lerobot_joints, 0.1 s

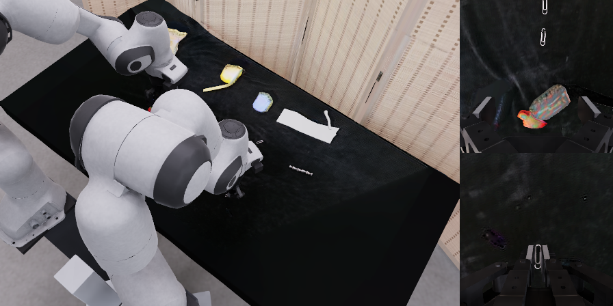R joints -19 3 24 -161 -2 164 -15, 368 -207 49, 0 1 -100, -38 -92 -1, 7. L joints -3 4 -10 -140 3 144 29, 475 138 134, 1 1 -100, -100 -1 -1, 85. Camera -70 -540 1130, 43 33 -84, 60 -80 0
{"right_j1.pos": -18.7, "right_j2.pos": 3.1, "right_j3.pos": 24.0, "right_j4.pos": -161.2, "right_j5.pos": -2.4, "right_j6.pos": 164.2, "right_j7.pos": -14.8, "right_grip.pos": 8, "left_j1.pos": -3.4, "left_j2.pos": 4.0, "left_j3.pos": -10.0, "left_j4.pos": -139.6, "left_j5.pos": 2.8, "left_j6.pos": 143.9, "left_j7.pos": 28.8, "left_grip.pos": 100}

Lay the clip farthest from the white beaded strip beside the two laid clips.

{"right_j1.pos": -12.7, "right_j2.pos": 4.1, "right_j3.pos": 27.6, "right_j4.pos": -153.0, "right_j5.pos": -4.6, "right_j6.pos": 156.6, "right_j7.pos": 23.0, "right_grip.pos": 0, "left_j1.pos": -1.4, "left_j2.pos": -9.5, "left_j3.pos": -8.1, "left_j4.pos": -142.9, "left_j5.pos": -1.6, "left_j6.pos": 133.2, "left_j7.pos": 36.6, "left_grip.pos": 100}
